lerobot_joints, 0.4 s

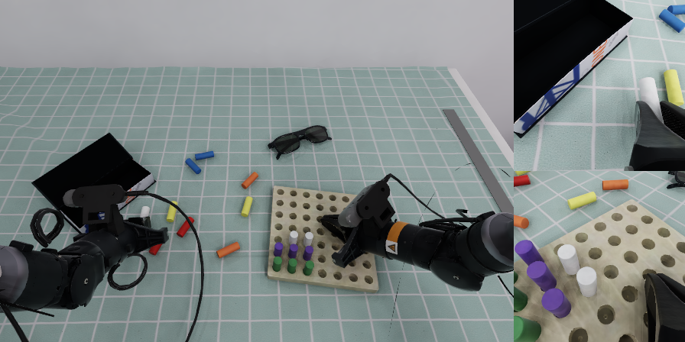R joints 16 109 -28 -37 -46 10, 331 -114 25, 58 60 -55, 71 -70 -1, 0. L joints -21 93 -21 -13 -28 -6, 325 222 34, 73 -11 -67, -1 -99 15, 12. Camera 25 32 554, 63 -2 -78, -2 -100 2
{"right_j1.pos": 15.6, "right_j2.pos": 108.6, "right_j3.pos": -27.9, "right_j4.pos": -36.6, "right_j5.pos": -46.4, "right_j6.pos": 9.9, "right_grip.pos": 0, "left_j1.pos": -20.9, "left_j2.pos": 93.3, "left_j3.pos": -21.1, "left_j4.pos": -13.2, "left_j5.pos": -28.5, "left_j6.pos": -6.4, "left_grip.pos": 12}

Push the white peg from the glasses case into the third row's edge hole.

{"right_j1.pos": 15.8, "right_j2.pos": 108.4, "right_j3.pos": -28.3, "right_j4.pos": -37.4, "right_j5.pos": -44.5, "right_j6.pos": 10.8, "right_grip.pos": 0, "left_j1.pos": -26.0, "left_j2.pos": 88.2, "left_j3.pos": -28.1, "left_j4.pos": -16.2, "left_j5.pos": -11.1, "left_j6.pos": -25.0, "left_grip.pos": 0}
